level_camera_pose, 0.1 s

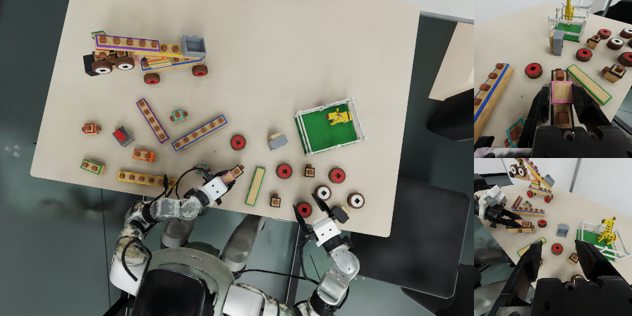R 179 744 -65, -46 40 79, 84 -9 53, 51. L -18 851 4, 68 49 54, 61 3 -79, 31. Camera 935, 0 100 7, 100 0 0
R545686234454540579584491553051 L496713251568549554561503421031

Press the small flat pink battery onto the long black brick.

R538683239445542572577492564051 L495711253575549545550503413000
